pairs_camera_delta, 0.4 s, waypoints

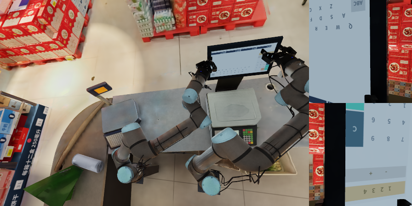R 653 -314 871, -21 -77 61, -96 29 3, 88. L 340 -265 932, 51 -77 38, -81 -29 50, 0. Camera 1398, -24 -34 -91

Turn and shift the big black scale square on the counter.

R: position x=+1 y=+5 z=-2 rotation rx=+0.3 ry=-0.3 rz=+0.1 grip=-1 | L: position x=-1 y=+4 z=+0 rotation rx=+0.1 ry=-0.5 rz=-0.4
